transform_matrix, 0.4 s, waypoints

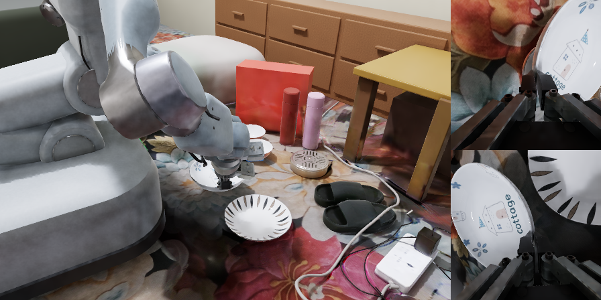R 213 -200 92, 18 46 -87, -34 -80 -49, 4. L 307 189 96, 44 -20 -87, 78 -39 48, 4. Camera -196 -949 758, 42 74 -53, 87 -49 0
right matrix: 0.924 -0.339 0.177 0.213 -0.382 -0.803 0.457 -0.200 -0.013 -0.490 -0.872 0.092; gripper: 0.004
left matrix: 0.434 0.785 0.442 0.307 0.901 -0.386 -0.198 0.189 0.015 0.485 -0.875 0.096; gripper: 0.004

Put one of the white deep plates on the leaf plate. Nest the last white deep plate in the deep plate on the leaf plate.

right matrix: 0.912 -0.368 0.179 0.239 -0.409 -0.797 0.445 -0.331 -0.021 -0.480 -0.877 0.080; gripper: 0.000
left matrix: 0.692 0.628 0.355 0.293 0.722 -0.615 -0.319 0.089 0.018 0.477 -0.879 0.097; gripper: 0.000
